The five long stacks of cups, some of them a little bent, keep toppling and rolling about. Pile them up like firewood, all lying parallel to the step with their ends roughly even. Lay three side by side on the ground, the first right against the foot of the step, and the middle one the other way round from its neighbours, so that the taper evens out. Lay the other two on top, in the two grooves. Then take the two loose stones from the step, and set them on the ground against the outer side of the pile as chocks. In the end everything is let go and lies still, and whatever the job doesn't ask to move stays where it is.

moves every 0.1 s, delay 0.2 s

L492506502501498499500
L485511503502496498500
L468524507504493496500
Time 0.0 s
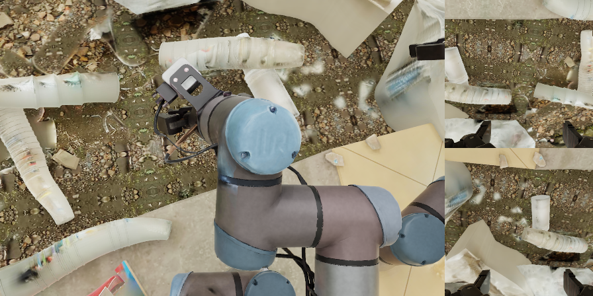C572 R632666356483588544407501464087 L517669316484588544405499468088

L455534510506490494500
L439545513509486492500
L428554515511484490500
L419559517512482490500
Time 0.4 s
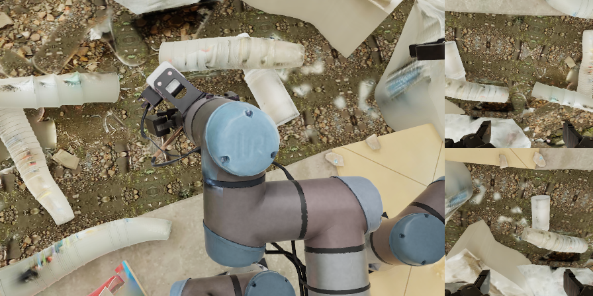C572 R632666356483588544407501464087 L507677319484587547408505460088

L414563517512480489500
L411565517513480489500
L410566517513479488500
L409567517513479488500
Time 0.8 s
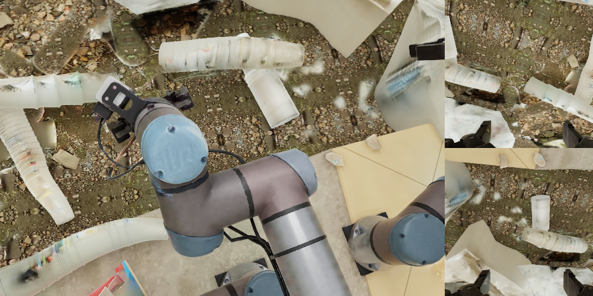C572 R632666356483588544407501464087 L487691324484583553417518447087

L409567516513479488500
L409568516513479488500
L410568516513479488500
L409567517513479488500
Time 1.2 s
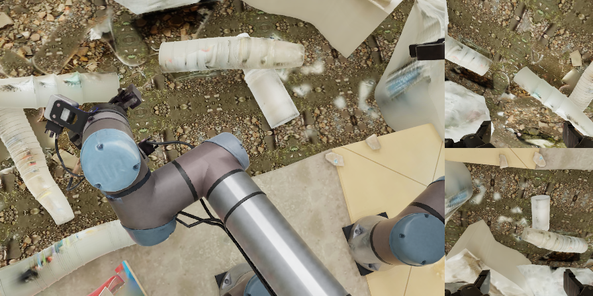C572 R632666356483588544407501464087 L468705328483579558428530438087

L409566518513479488500
L409567518513479488500
L409567518513480489500
L409567518513480489500
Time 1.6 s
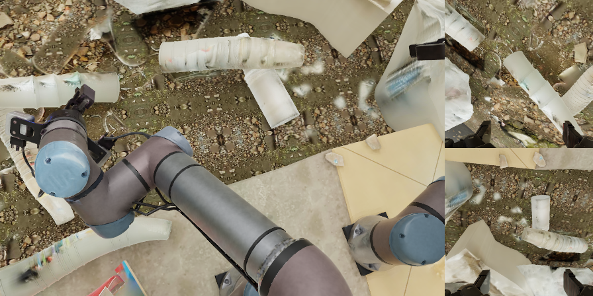C572 R632666356483588544407501464087 L447721333480575563443544430087

L409567518513480489500
L409567518513479488500
L409567518513479488500
L412566518513480488500
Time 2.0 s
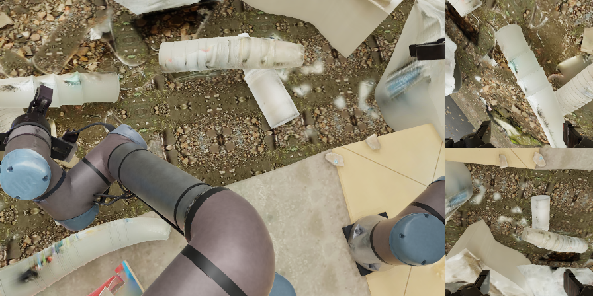C572 R632666356483588544407501464087 L422739338475569567462557427087

L415564517513480489500
L424557515511482490500
L433551513510484491500
L447540510508488493500
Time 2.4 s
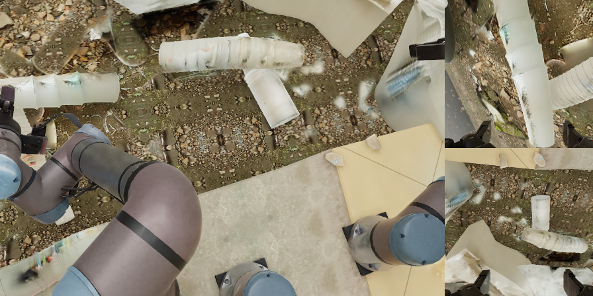C572 R632666356483588544407501464087 L404752342470565570478566428087

L458531508506491495500
L472520505504494497500
L483512503502496498500
L490506502
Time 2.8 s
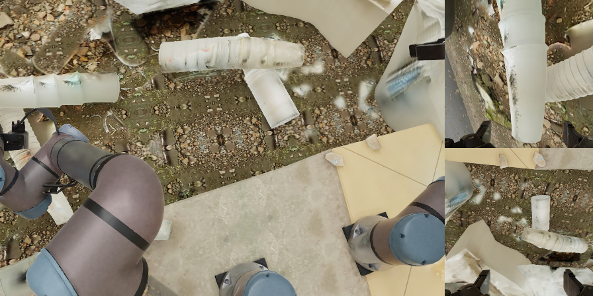C572 R632666356483588544407501464087 L392762345467563571489572431087

L495503501
L497502500
L498501499
hold
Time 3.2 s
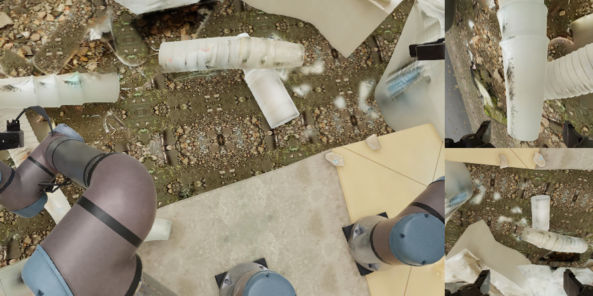C572 R632666356483588544407501464087 L390763345466562570491572432087

hold
hold
hold
hold
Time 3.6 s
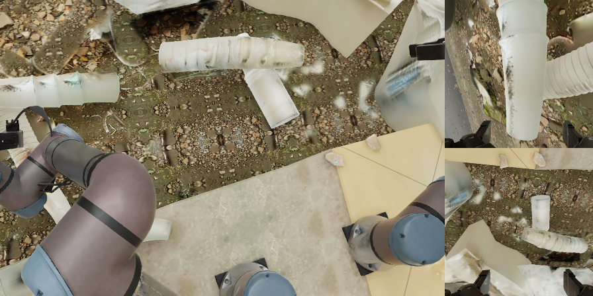C572 R632666356483588544407501464087 L389763345466562570491572432087

hold
L499504502505502501500
L498508503509503502500
L495515505515505504500
L493520506520506505500
L490524513520506505500
L489526519519505505500
L488525527513504504500
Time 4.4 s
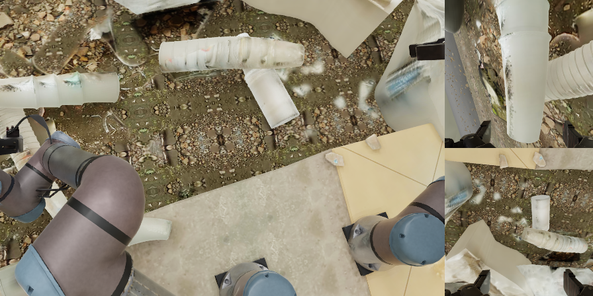C572 R632666356483588544407501464087 L388767346467552579486580442087

L487524532509503503500
L487521535505502501500
L488519537
L489518536
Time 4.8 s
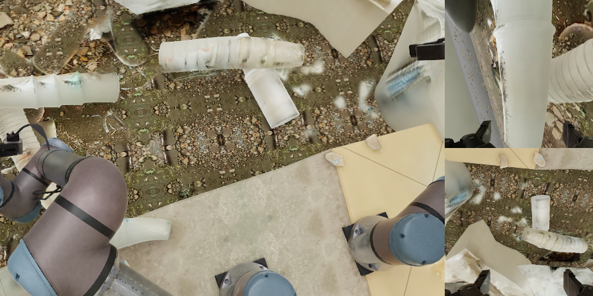C572 R632666356483588544407501464087 L384774354468542585482586451087

L489517535
L490516532
L491514529
L494510521
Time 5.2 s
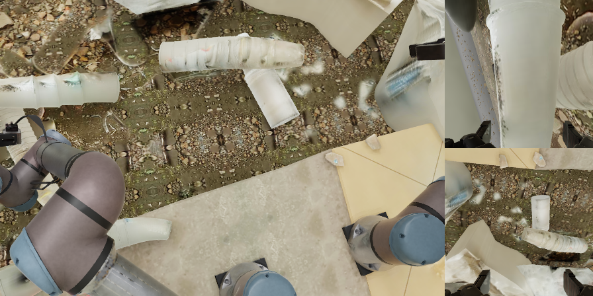C572 R632666356483588544407501464087 L381777361469541586482586452087

L496507514
L498504508
L499502505
L500501503
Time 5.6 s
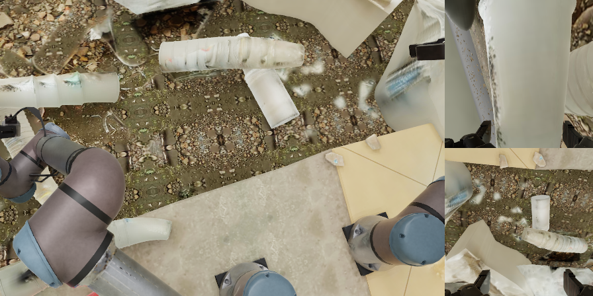C572 R632666356483588544407501464087 L380780365469541586482586452087

L501501502
hold
hold
hold
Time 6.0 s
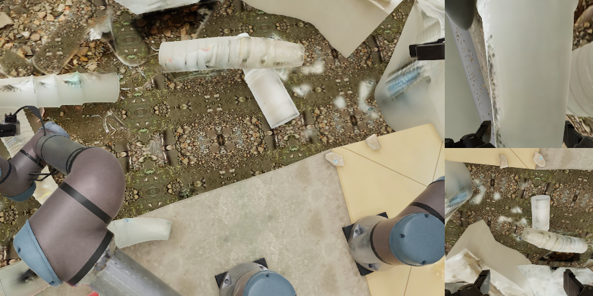C572 R632666356483588544407501464087 L380780366469541586482586452087

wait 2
L500500500500500500460
L500500500500500500460
L500500500500500500460
hold
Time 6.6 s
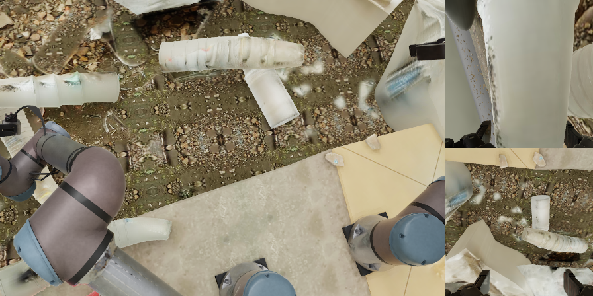C572 R632666356483588544407501464087 L380780366469541586482586452087

L500500500500500500460
L500500499500500500460
L500500499500500500460
L500500500500500500460
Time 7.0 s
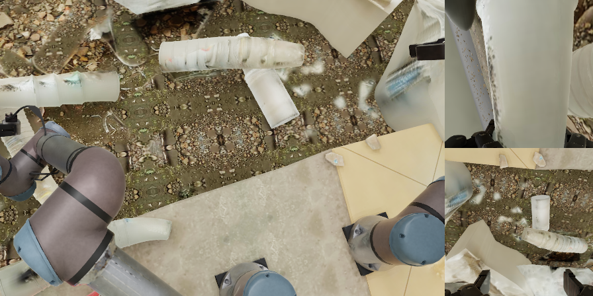C572 R632666356483588544407501464087 L380780366469541586482586452072

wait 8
L500491500
L500482500
L501469499499499500490
L503457498
L510460493496499499490
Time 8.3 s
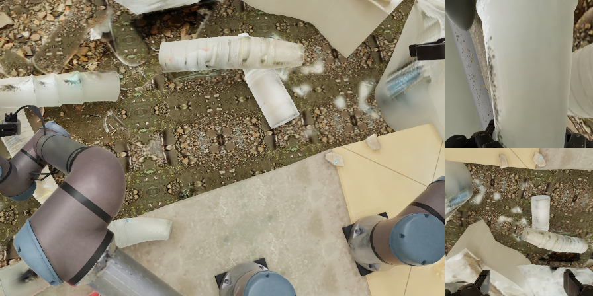C572 R632666356483588544407501464087 L380778366469541586482586452072

L517465489493499497490
L530479480488498495490
L541492473484498493490
L556505463479497490490
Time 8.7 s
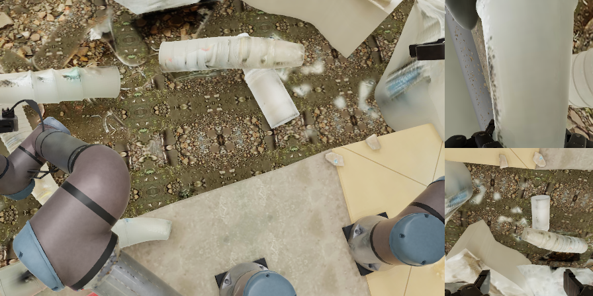C572 R632666356483588544407501464087 L384769363469547583485584447072

L568514455474496488490
L577521449471496486490
L583524444469495485490
L586526442467495484490
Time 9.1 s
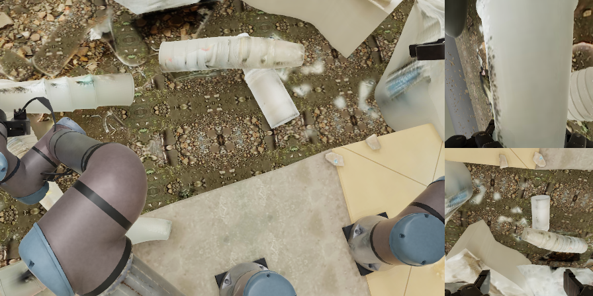C572 R632666356483588544407501464087 L398772354472565571495572431072

L587526440467495484490
L588526440466495484490
L588526439466495484490
L588526439466495484490
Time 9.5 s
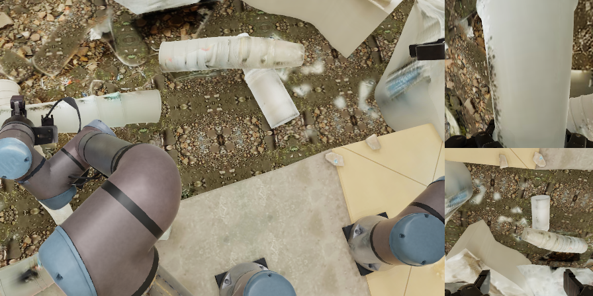C572 R632666356483588544407501464087 L419778340480585549506551414072

L588526439466495484490
L588525439467495484490
L588525439467495484490
L587525440467495484490
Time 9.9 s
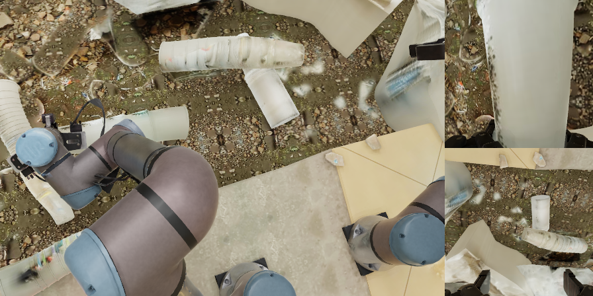C572 R632666356483588544407501464087 L437784327490596525515526405072

L587524440467495484490
L584523442468496485490
L580522444469496486490
L571519451472496488490
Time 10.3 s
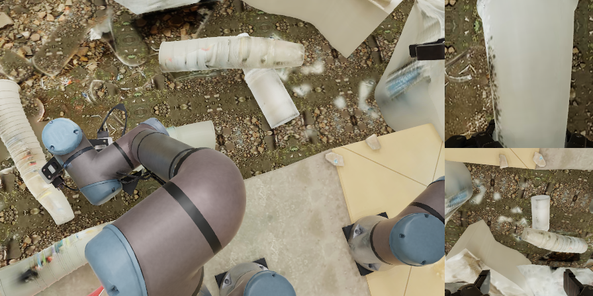C572 R632666356483588544407501464087 L458791313503600498520497402072

L562516457476497489490
L549512467481497491490
L538509474485498493490
L525507483490499495490
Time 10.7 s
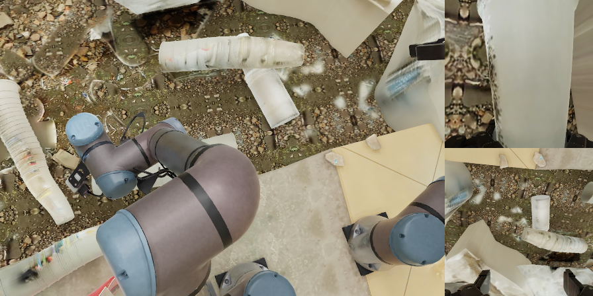C572 R632666356483588544407501464087 L475796302513596476522473406072

L515504490494499497490
L508503495497500499490
L504501498
L502501499
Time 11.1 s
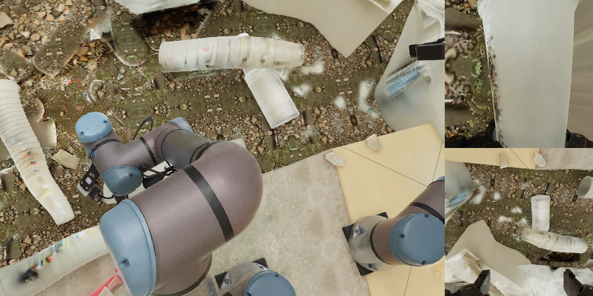C572 R632666356483588544407501464087 L481797297517593468521465409072

hold
hold
hold
hold
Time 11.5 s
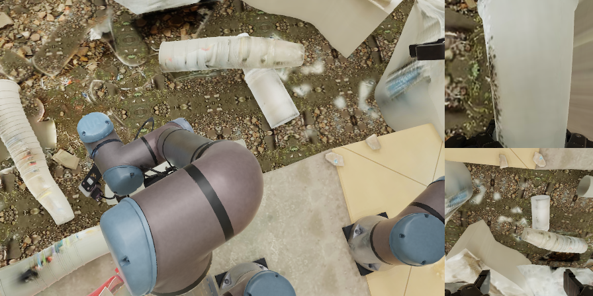C572 R632666356483588544407501464087 L481798297517593468521465409072

hold
L501507498
L502514495499500501490
L504524491499500502490
L506531488499500503490
L507530485
L507526483
L507519483
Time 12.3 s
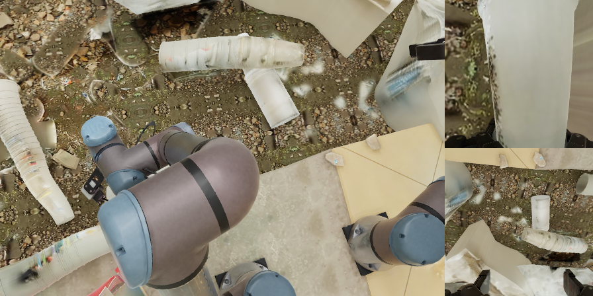C572 R632666356483588544407501464087 L482803295515593467522464409072

L506514483
L504509488
L503505491
L502503494
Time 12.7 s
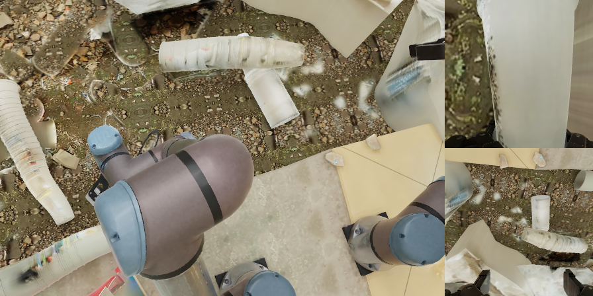C572 R632666356483588544407501464087 L484808292514593467522465409072

L502501495
L502501496
L502501497
L501501497
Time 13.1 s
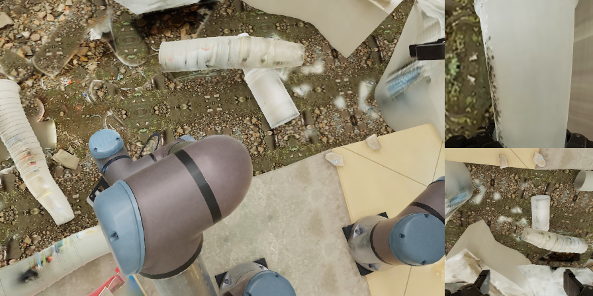C572 R632666356483588544407501464087 L484808291514593467523465409072

L501500498
L501500498
L501500498
L501500498
L501500498
L501500498
L501500498
L501500498
L501500498
L501500498499500500515
L501499498499500500516
L501499498499500500516
L501499499499500500516
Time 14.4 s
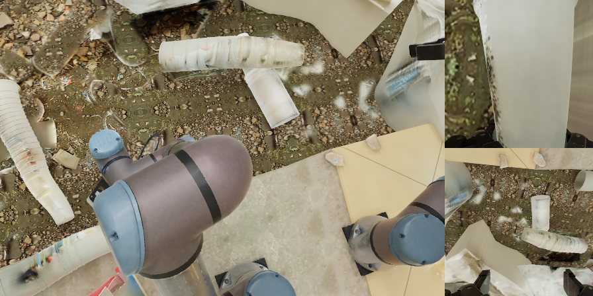C572 R632666356483588544407501464087 L484808290514593467523465409072

L501498499499500499516
L500497501
L498487505
L496478509
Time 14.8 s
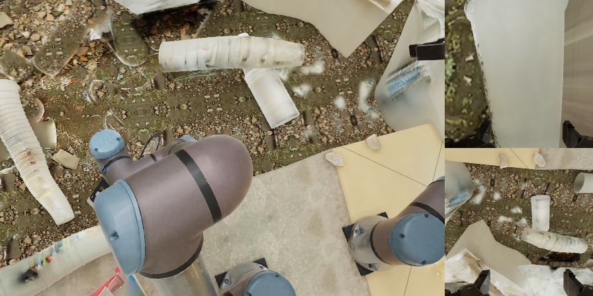C572 R632666356483588544407501464087 L484808290514593466522464410087

L494465513
L492455517
L493456517
L493459516
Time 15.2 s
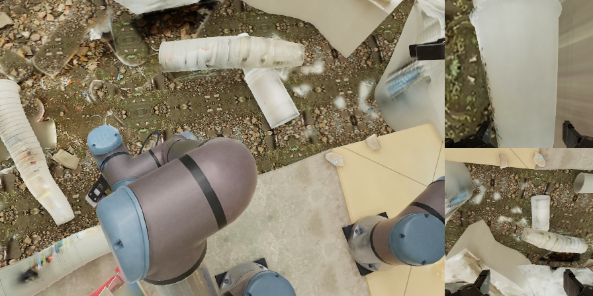C572 R632666356483588544407501464087 L483802292515593466522463410087

L495471511
L497481508
L498489505
L499495503
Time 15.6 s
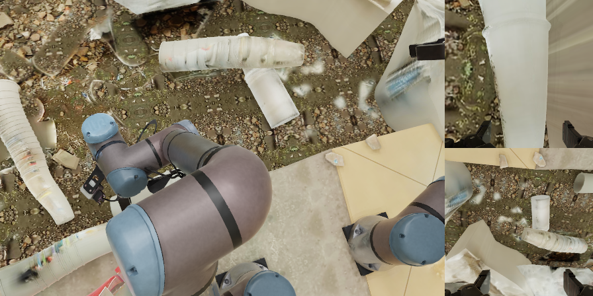C572 R632666356483588544407501464087 L482793295515593466522463410087

L500497502
hold
hold
hold
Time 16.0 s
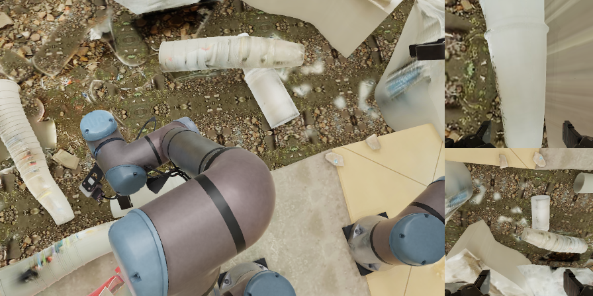C572 R632666356483588544407501464087 L482792296515593466522463410087

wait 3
R497507504499504500500 L498492503
R494513508499509501500 L497484505
R488527517497518502500 L497465506
R483540524496526502500 L497448507
R477553532494535503500 L497428505
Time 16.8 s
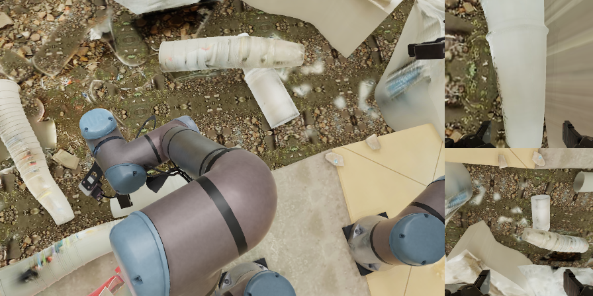C572 R631667357485588544405500468087 L481790297515593466522464410087

R473563537493542503500 L498413503
R470570541493546504500 L499406501
R468574543492549504500 L500403500
R467577544492550504500 L500412499
